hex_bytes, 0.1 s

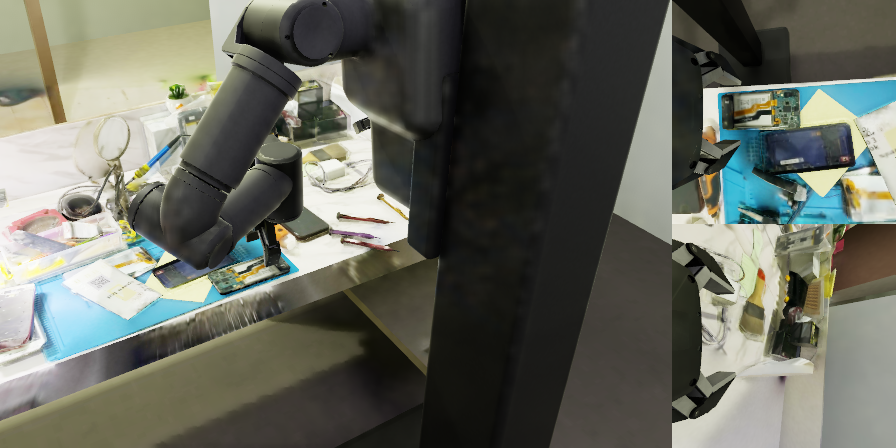R 82 698 1497, -53 59 61, 75 0 66, 107. L -142 767 1065, 0 100 0, -48 0 88, 84. Camera 807, 0 55 83, 100 0 0

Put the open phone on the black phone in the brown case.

8008008008008008000008087FB7FD7F58067F133D
